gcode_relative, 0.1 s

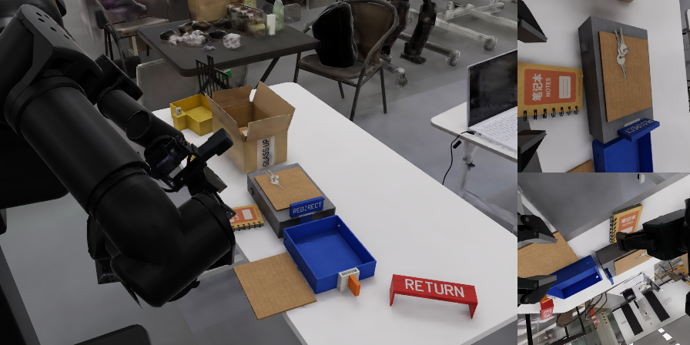R 244 -177 94, 90 11 -42, 42 -46 79, 42. L 355 -5 49, 63 -11 -77, -18 -98 -1, 101. Camera 39 -869 761, 34 75 -56, 91 -42 0

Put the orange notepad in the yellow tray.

T1 G91 G1 X-0.9 Y-7.0 Z-1.6 A-3.1 B-2.6 C-0.3 S33.4
T2 G91 G1 X-1.1 Y0.9 Z-1.5 A0.2 B0.1 C0.1 S101.6
